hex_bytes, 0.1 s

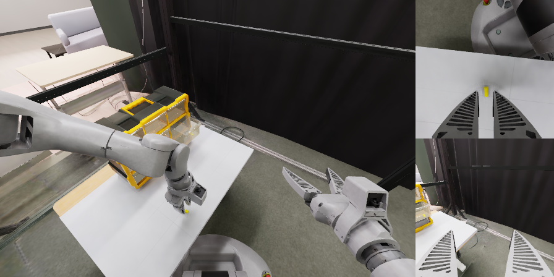R 298 425 289, 3 36 93, 100 0 -3, 119. L -90 664 285, 1 100 1, -47 1 -88, 30. Base. Camera 707, 0 70 71, 100 0 0

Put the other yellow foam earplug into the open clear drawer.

80080080080080080001E802806819800800800BBC800800800
